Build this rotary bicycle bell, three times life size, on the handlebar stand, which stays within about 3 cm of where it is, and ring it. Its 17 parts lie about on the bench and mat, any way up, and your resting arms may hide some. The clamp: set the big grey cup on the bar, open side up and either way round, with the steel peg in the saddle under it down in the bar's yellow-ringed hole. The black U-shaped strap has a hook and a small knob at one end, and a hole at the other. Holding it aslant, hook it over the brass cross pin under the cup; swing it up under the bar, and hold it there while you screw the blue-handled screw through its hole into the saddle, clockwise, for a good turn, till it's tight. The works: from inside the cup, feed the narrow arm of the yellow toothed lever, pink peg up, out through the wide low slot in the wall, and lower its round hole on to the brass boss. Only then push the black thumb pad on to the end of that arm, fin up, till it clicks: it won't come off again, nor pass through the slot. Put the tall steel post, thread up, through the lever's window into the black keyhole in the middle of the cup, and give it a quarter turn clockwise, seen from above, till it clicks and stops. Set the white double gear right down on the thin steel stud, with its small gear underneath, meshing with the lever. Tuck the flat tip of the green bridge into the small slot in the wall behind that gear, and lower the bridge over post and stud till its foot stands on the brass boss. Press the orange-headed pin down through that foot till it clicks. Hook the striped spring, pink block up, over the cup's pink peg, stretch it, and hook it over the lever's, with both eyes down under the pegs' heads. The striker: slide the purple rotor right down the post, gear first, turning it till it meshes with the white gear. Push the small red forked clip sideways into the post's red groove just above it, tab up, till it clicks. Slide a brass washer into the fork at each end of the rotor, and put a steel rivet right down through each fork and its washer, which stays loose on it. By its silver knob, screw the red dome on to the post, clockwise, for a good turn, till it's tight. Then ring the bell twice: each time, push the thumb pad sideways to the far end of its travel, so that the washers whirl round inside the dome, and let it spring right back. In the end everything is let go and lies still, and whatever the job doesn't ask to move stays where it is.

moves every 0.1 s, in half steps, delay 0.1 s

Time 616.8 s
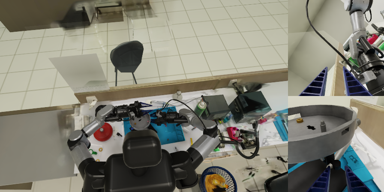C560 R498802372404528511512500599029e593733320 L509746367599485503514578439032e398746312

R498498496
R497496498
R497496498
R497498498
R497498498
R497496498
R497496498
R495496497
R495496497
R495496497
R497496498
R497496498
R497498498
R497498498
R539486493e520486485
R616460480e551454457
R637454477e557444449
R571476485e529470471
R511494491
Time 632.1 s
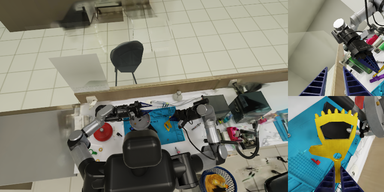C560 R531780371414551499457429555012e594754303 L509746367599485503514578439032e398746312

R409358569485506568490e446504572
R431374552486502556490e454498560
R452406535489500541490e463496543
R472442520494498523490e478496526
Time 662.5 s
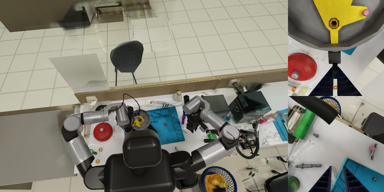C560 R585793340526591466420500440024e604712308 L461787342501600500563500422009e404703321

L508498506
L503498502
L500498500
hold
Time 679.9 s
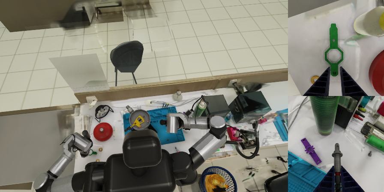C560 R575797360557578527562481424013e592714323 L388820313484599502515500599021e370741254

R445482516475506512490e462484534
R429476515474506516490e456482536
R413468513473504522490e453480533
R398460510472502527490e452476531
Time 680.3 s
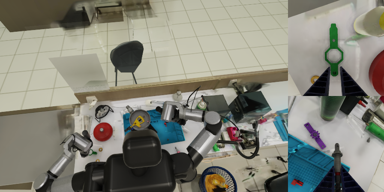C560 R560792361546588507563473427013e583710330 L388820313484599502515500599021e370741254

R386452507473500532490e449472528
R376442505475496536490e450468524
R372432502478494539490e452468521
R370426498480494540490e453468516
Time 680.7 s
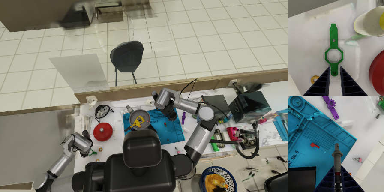C560 R537781360525596492571476434013e575705334 L388820313484599502515500599021e370741254

R375422495483492539490e455470513
R385424494487492537490e459472511
R401428493489492534490e464474507
R420438494491492528490e469478506
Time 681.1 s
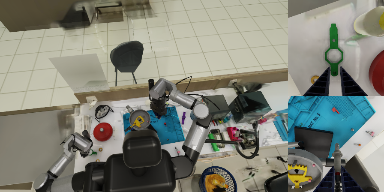C560 R514766358499598481580489441013e567699336 L388820313484599502515500599021e370741254

R440452495494494520490e476484503
R463472497498496511490e486492503
R486488500e494496501
R496496499
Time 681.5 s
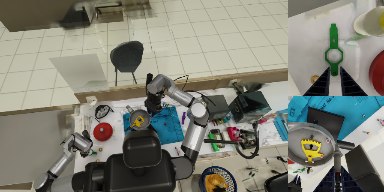C560 R505759357491597478583495444013e563697337 L388820313484599502515500599021e370741254

hold
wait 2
R496502502499500502490e496502502
R484502506494500505490e483508508
R468504512487498508490e461514515
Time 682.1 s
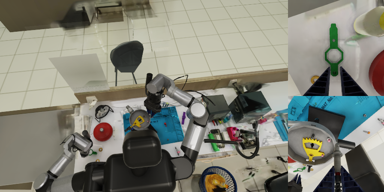C560 R503759358489596475584496445013e559698338 L388820313484599502515500599021e370741254

R455508516484498509490e443520519
R447510517485498511490e434524518
R444510515483498515490e432528514
R448512513483500515490e433528510
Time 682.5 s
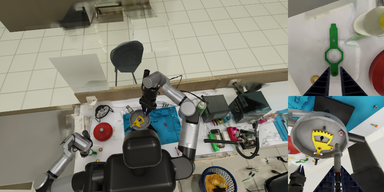C560 R492761360481591463586497449013e547702341 L388820313484599502515500599021e370741254

R454512510487500513490e441526505
R464510507490500510490e454520503
R478506504495502507490e473512501
R493504503e494506501
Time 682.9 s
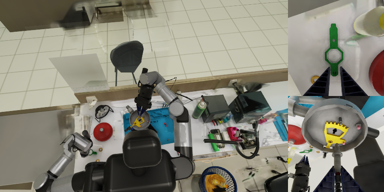C560 R485762361476588458586499449013e539705342 L388820313484599502515500599021e370741254

hold
hold
hold
hold
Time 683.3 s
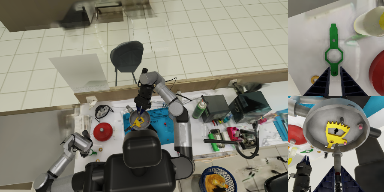C560 R485762361476588458586500449013e538707342 L388820313484599502515500599021e370741254

R499516502e497508501
R496544502499500502490e496520502
R497554501e495524504
R501532498e494516501
R501508498
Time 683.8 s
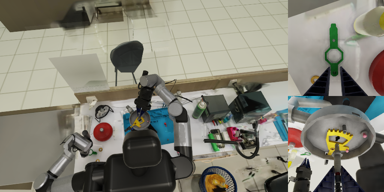C560 R485770362475587458586500448013e539709342 L388820313484599502515500599021e370741254

R498500499
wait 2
R500502500
R500506500499502502490
R499508497
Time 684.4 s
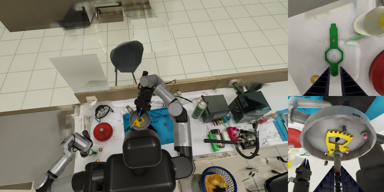C560 R485771362474587458585500448013e539710342 L388820313484599502515500599021e370741254

R499508497497504501490
R499506497
R501506498
R501506498499502502490
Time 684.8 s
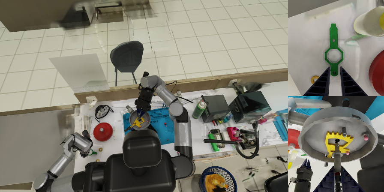C560 R485772361473587458585500447013e540710342 L388820313484599502515500599021e370741254

R501506498
R501508498499504502490e506490499
R498506499e506488499
R506510502499502497490
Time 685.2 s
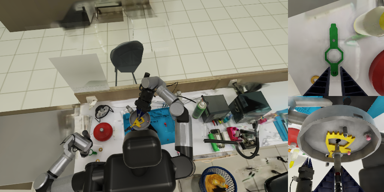C560 R485773361471586457583500445013e542710342 L388820313484599502515500599021e370741254

R501506498
R501504498
hold
hold
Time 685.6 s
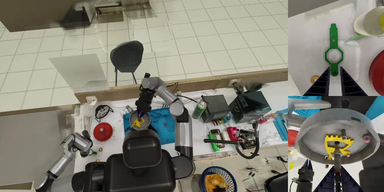C560 R485774361471586457583500444013e542710342 L388820313484599502515500599021e370741254

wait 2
R502502501500496500490
R502504501
R500506500
R502506501
R500506500
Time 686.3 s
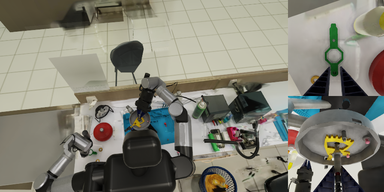C560 R485775361472586457584500446013e541711342 L388820313484599502515500599021e370741254

R500508500
R500508500
R500504500
hold
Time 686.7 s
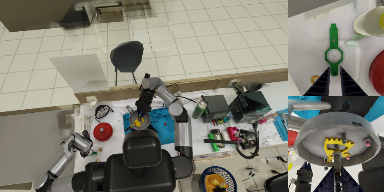C560 R485776361472586457584500446013e541711342 L388820313484599502515500599021e370741254

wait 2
R500504500
R500506500
R500508500
R500508500
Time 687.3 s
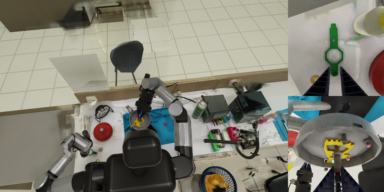C560 R485776361472586457584500446013e541711342 L388820313484599502515500599021e370741254

R500506500
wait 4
R500504500
R500506500
R500508500
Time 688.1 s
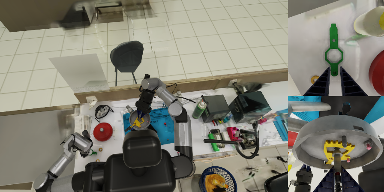C560 R485778361472586457584500446013e541712342 L388820313484599502515500599021e370741254

R500508500
R500508500
R500508500
R500510500
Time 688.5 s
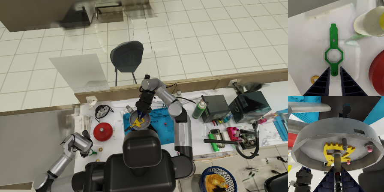C560 R485779361472586457584500446013e541713343 L388820313484599502515500599021e370741254

R500510500
R500506500
R500504500
R500504500
R500504500
R500504500
R500504500
R500504500
R500504500
R500504500
R500504500
R500504500
R500504500
R500504500
R500504500500516500490
R500504500500534500490
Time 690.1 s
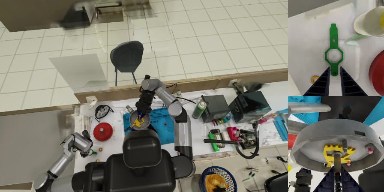C560 R485779361468586459579500439013e547712342 L388820313484599502515500599021e370741254

R500504500500538500490
R499504497502538501490
R501504498502538501490
R501504498502538501490
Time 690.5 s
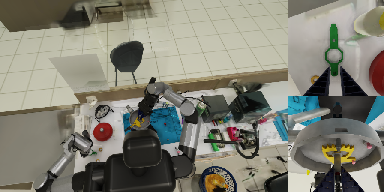C560 R485779362459585469561500421013e559708340 L388820313484599502515500599021e370741254

R501504498500538500490
R501504498500538500490
R501504498503538499490
R501504498503536499490
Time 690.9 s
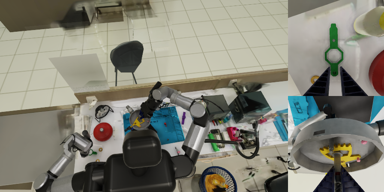C560 R484779362450585484531501405013e572703335 L388820313484599502515500599021e370741254

R501504498500536500490
R501504498500538500490
R502504497503538499490
R504504498503538499490
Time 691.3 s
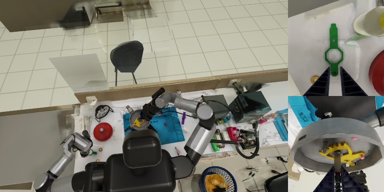C560 R484779362447585499502501400013e577697331 L388820313484599502515500599021e370741254

R504504498501536498490
R504504498501536498490
R505504496501538498490e502472487
R505504496500538500490e498474489
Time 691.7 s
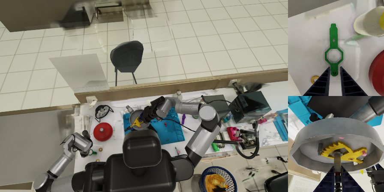C560 R484779363449585515474501403013e577690328 L388820313484599502515500599021e370741254

R505504496500538500490
R505504496501538498490
R505504496501540498490
R505504496501544498490e505532513
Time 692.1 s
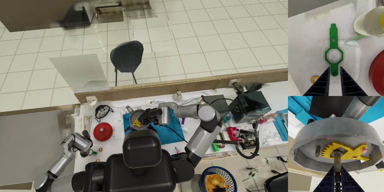C560 R485779363455585528449502414013e577690328 L388820313484599502515500599021e370741254

R503504495500544500490e511556522
R502504494499540502490
R503504495498540499490
R505504496497544501490e486756524
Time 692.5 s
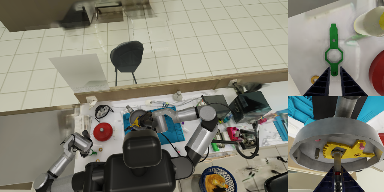C560 R484779363464584539431504427013e577705332 L388820313484599502515500599021e370741254

R505504496495532504490e482686509
R508504496494520505490e492600494
R506504495496506502490
R503504495
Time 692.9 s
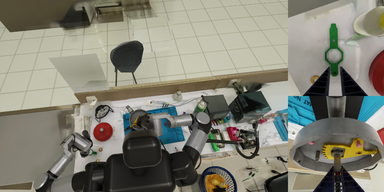C560 R485779363468584543422502438013e576729334 L388820313484599502515500599021e370741254

R503504495
R503504495
R503504495
R503504495
R503504495
R502504497
R502504497
R502504497
R502504497
R502504497498500499514 L500500500500500500540
R502504497498500499514 L500500500500500500540
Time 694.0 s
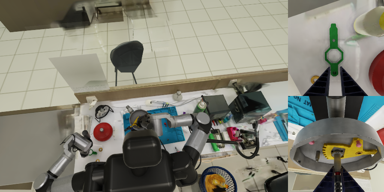C560 R485780362468585542422501438019e576729334 L388820313484599502515500599044e370741254

R500502500500500500511 L500500500500500500535
R497494505 L500500500500500500516
R497494505 L500500500500500500506
R495494507
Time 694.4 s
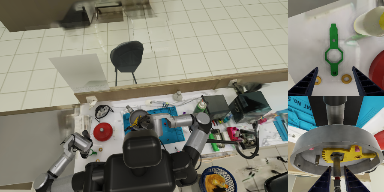C560 R486781362469585541422501438025e576729334 L388820313484599502515500599069e370741254

R497494508
R497494508
R499488504
R502482501
R502478501e497524498
R499478502e493534495
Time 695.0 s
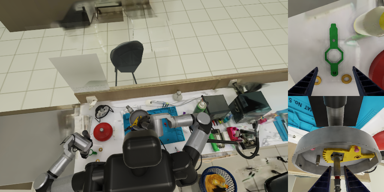C560 R487779361469586542422502438025e576730334 L388820313484599502515500599069e370741254

R498484499 Le493484503
R499482502 Le493482503
R499484502e492524497
R499484504e489532498
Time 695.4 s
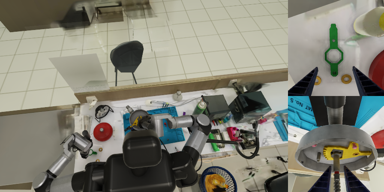C560 R487777360469586541422502438025e575734333 L388820313484599502515500599069e369739254

R497486501
R499484504
R498486503
R499486504e493514500
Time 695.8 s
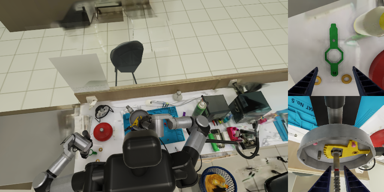C560 R488776359469586541422501438025e575737332 L388820313484599502515500599069e369739254

R499484504e491516499
R498486503
R498486503
R499486502
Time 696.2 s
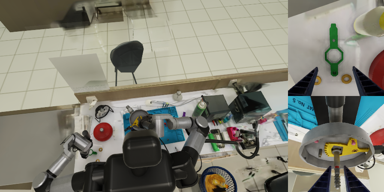C560 R488775358469586541422501438025e574738332 L388820313484599502515500599069e369739255

R501486503
R499484504 Le496490502
R498488506 Le496490502
R497490508
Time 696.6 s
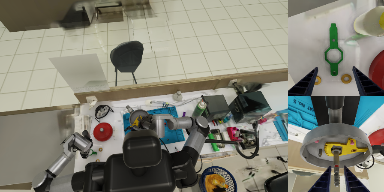C560 R488774358469586541422501438025e574738332 L388820313484599502515500599069e369738255

R497492508
R497492508
R497492508
R497492505
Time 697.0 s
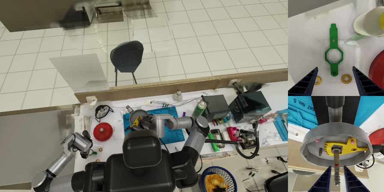C560 R488773358468585542422501438025e574738332 L388820313484599502515500599069e369738255

R498496503
hold
R512500501e511492498
R542500499496500495500e541470487
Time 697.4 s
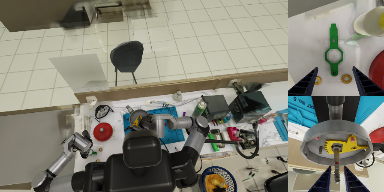C560 R489773359468585542422502438025e577735331 L388820313484599502515500599069e369738255

R577498494492502490500e570444473
R596490491491502489500e584424458
R596486481491502489500e582418447
R580486479491506492500e564428449
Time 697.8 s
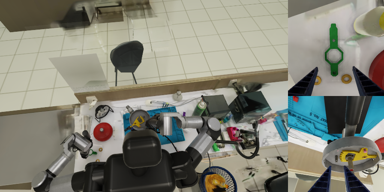C560 R509772355476591535421503439025e590724324 L388820313484599502515500599069e369738255

R549490485496504495500e539454464
R519492496e516480484
hold
hold
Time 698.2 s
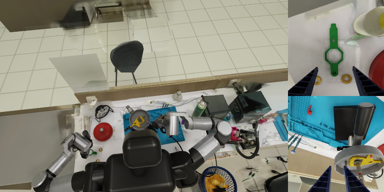C560 R513770354478591534420504440025e596718319 L388820313484599502515500599069e369738255

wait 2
R539554468479502485500e505510493
R613642395439504461500e514528483
R632650370430504457500e519532476
R574576424463504477500e510518485
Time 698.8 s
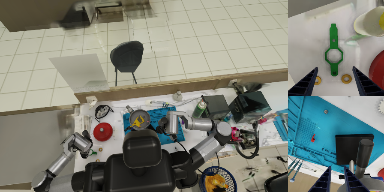C560 R531792336499600502420500440025e598720318 L388820313484599502515500599069e369738255

R519516484492502494500
hold
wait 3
L529500496499502497500
L559500495499502494500
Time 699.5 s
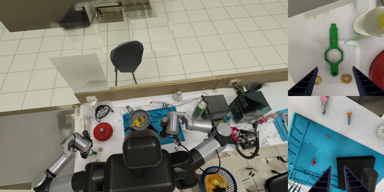C560 R532793335500600500420500440025e598722316 L391820312485599502515501599069e369740256

L574500495498504492500
L573498496498504492500
L574498495500504493500
L573498496500504493500e505512532
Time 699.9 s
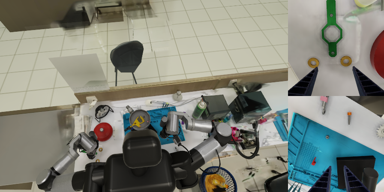C560 R532793335500600500420500440025e598722316 L405820311490600501517500599069e371744260

L574500495498504492500e505508539
L571498495497504493500
L572500494497504493500
L573500496500504493500
